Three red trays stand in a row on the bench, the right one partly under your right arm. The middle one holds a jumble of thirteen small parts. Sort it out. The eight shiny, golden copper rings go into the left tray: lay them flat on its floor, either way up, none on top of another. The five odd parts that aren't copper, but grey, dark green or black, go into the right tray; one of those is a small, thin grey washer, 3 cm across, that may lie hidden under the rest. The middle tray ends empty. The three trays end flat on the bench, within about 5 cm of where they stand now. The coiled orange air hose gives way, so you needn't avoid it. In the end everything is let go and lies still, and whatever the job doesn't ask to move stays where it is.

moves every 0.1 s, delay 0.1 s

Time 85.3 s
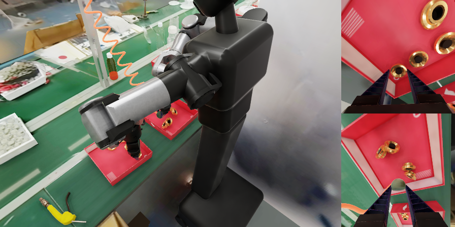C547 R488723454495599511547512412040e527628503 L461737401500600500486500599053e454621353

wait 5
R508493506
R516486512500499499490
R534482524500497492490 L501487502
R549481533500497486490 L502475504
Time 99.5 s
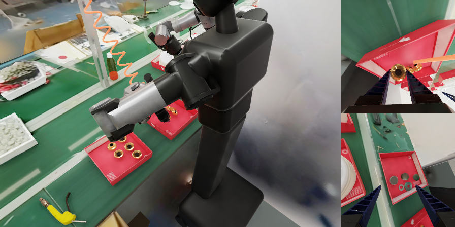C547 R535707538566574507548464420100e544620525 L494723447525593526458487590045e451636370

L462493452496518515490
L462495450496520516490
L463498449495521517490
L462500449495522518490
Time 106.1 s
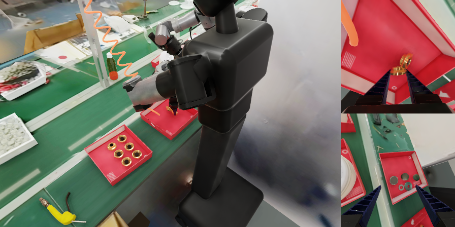C547 R535707538566574507548464420100e544620525 L507735472500600500503500600045e468653420

L501501499500500500489
L501501499500500500489
hold
L500500500
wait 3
L500488500
L500477500
L498470503
L498470502
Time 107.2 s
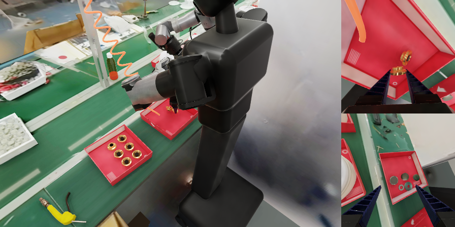C547 R535707538566574507548464420100e544620525 L508728472500600499503501600045e467651421

L498482502
L497494502
L497499500
L497499500
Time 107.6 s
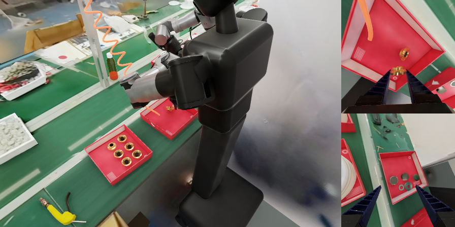C547 R535707538566574507548464420100e544620525 L508724472500600500503500600045e465649420

L498499501
L498499501
L498499501
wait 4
L493499492
L486498485
R497497500496501503500 L473498470501498497490
R494494500492502506500 L463497459501496495490
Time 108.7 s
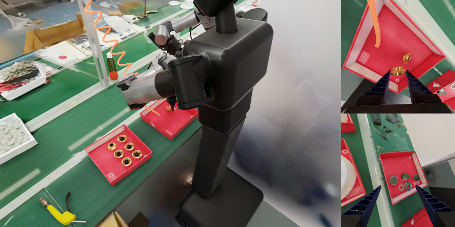C547 R534707538566575505549462421100e545620526 L501723466501600501502499600045e460647412

R492493502491504508500 L457497453501494494490e469481434
R491493501491504508500 L460496454502494492490
R495496501495502505500e503491503 L457498453502494492490
Re499493500 L457499454502493492490
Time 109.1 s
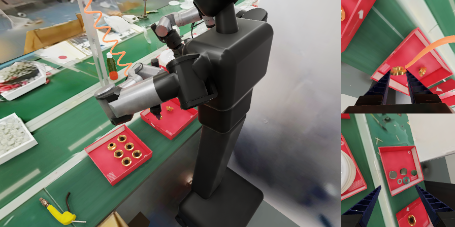C547 R531705538557582493549458424100e548617528 L482722446511599503494498600045e450638386

R502499502 L456500453501492493490
L455500454501492493490
L454502453501492493490
L453503453501492493490
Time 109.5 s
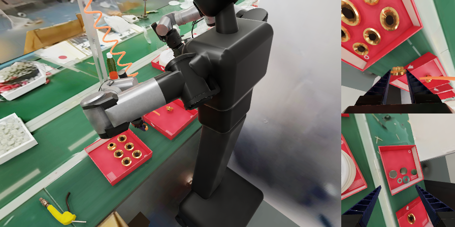C547 R531704538558582493550459424100e548616528 L464721427522597507485497599045e450626365

L453505452501491493490
L452507453501491493490
L451510451501492494490
L451512450500492494490
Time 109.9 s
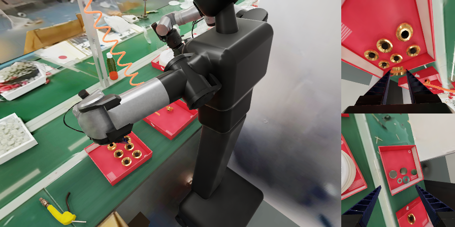C547 R532704538558581493550459424100e548616528 L444723408532594512476496597045e452623358

L457519455500493495490
L461524461500494497490
L475523475499496498490
L487520489499497500490
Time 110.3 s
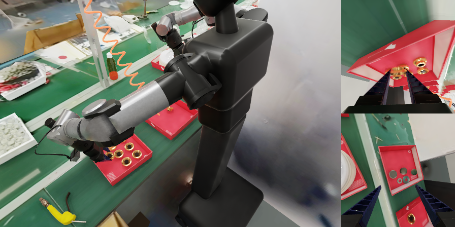C547 R532704538558581493550459424100e548616528 L429732392536592514469497595045e452632362

L497513497
L500506498
L501502500500500500514
L502502501500500499510
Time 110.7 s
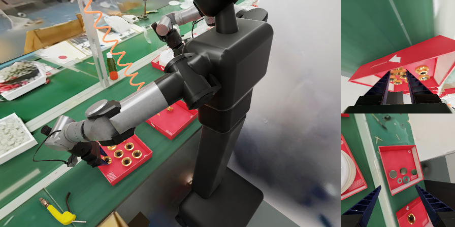C547 R532704538558581493550459424100e548616528 L428734391536592514468498595047e452635366

L501502500500500499506
L501502500
L502502500
L502501500
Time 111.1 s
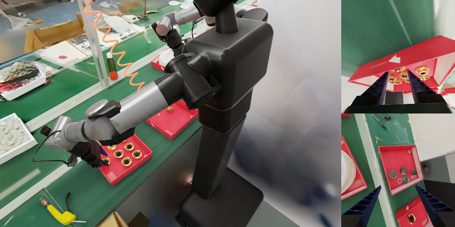C547 R532704538558581493550459424100e548616528 L428735392536592515468498595054e452635366

hold
hold
hold
L503491503
L506482507
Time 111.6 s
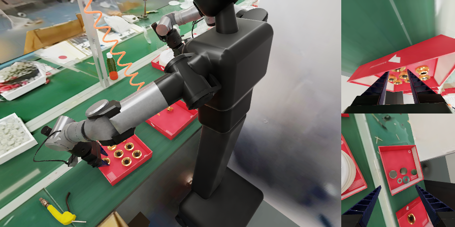C547 R532704538558581493550459424100e548616528 L429734392537592514468498595054e452633364

L518476525498497502500
L532476541496494504500
L543481550495493504500
L545486550493491504500
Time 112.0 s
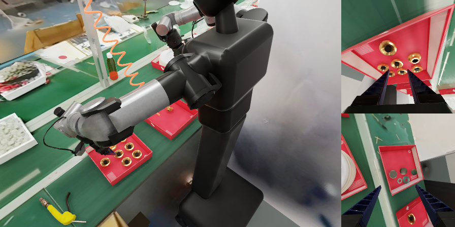C547 R532704538558581493550459424100e548616528 L439725405530595511456503590054e452624358

L546489553493490505500
L543491553493489506500
L529495534497494503500
L529496533496494503500
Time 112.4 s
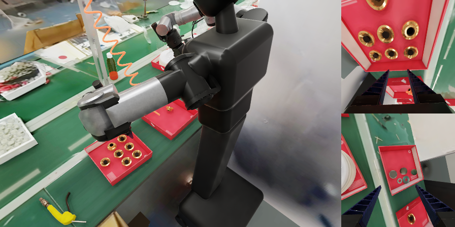C547 R532704538558581493550459424100e548616528 L455722424523597507443508582054e449625364

L533498541491487506500
L545497555492489505500
L542498552492488506500
L542499552492487506500
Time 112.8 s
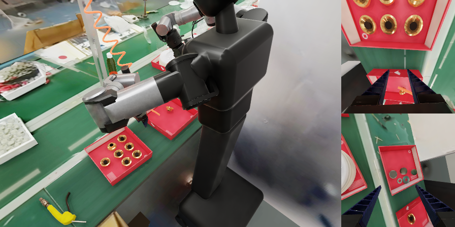C547 R532704538558581493550459424100e548616528 L470723443513599496425513565054e449634382

L541501552491487506500
L539503551491487506500
L538504550491487506500
L537506549492488505500
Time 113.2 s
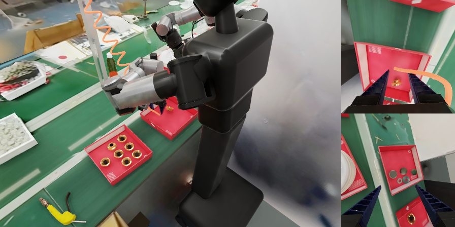C547 R532704538558581493550459424100e548616528 L488724464508599485413514547054e457643411

L535508549493489505500
L524510534496494504500e532496545
L514510521499498502500e520494527
L502506509
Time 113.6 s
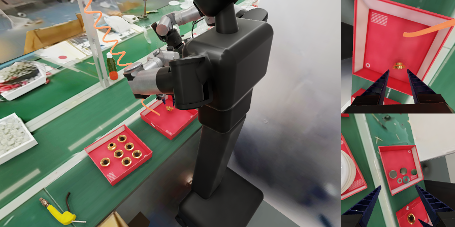C547 R532704538558581493550459424100e548616528 L499728478505598480408512537054e469644431

L501501503
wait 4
L499502500
L499505499
L500507499
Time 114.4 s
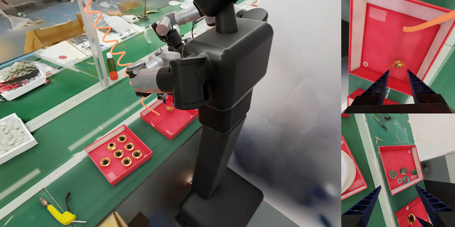C547 R532704538558581493550459424100e548616528 L500729479504598480408512537054e471644433

L501506498
L502506498
L502507499
L502508498
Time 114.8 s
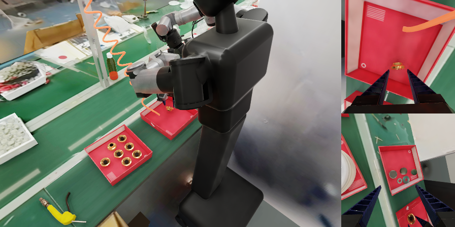C547 R532704538558581493550459424100e548616528 L500732479504598480408512537054e471644432

L501506498e500497502
L501506498e500497503
L498506499
L499507499
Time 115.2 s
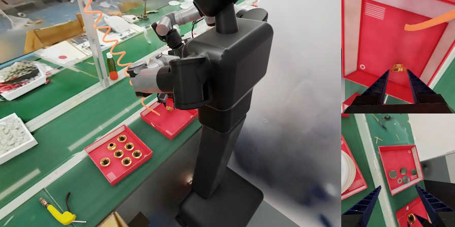C547 R532704538558581493550459424100e548616528 L500734478504598480408512537054e472645433

L500506499
L502503499499500500479
L502502499499500500479
L501501499500500500488
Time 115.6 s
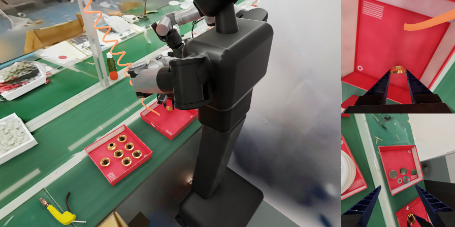C547 R532704538558581493550459424100e548616528 L500735478504598479408512537045e472645433

L501500499500500500489
L501500499500500500489
hold
L501492499
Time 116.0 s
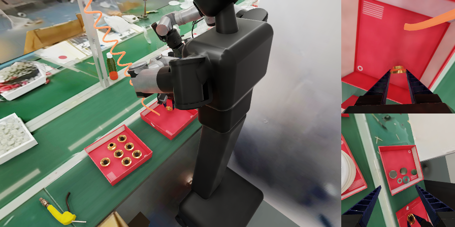C547 R532704538558581493550459424100e548616528 L500735478504598479408512537045e471644433

L500483500
L499477502
L499477502
L500486502
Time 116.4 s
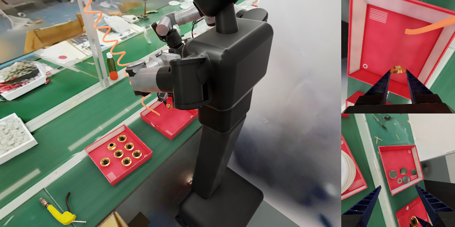C547 R532704538558581493550459424100e548616528 L500728477504598479408512537045e470643433

L499495502
hold
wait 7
L495495492
L491491484500501499490
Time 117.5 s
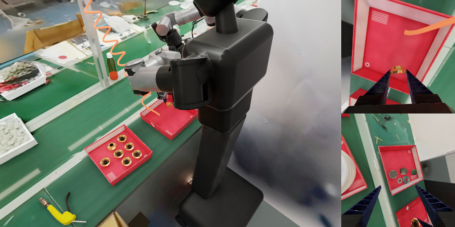C547 R532704538558581493550459424100e548616528 L499726477504598480408512537045e466641429

L480490466503508497490
L473491451506514494490
L469494443507518492490
L471495443508521491490
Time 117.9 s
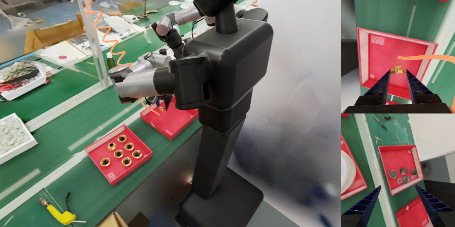C547 R532704538558581493550459424100e548616528 L487722459508599486418515555045e454637410

L469496443508522492490
L469497443508522491490
L469499443508522491490
L467501443508521491490
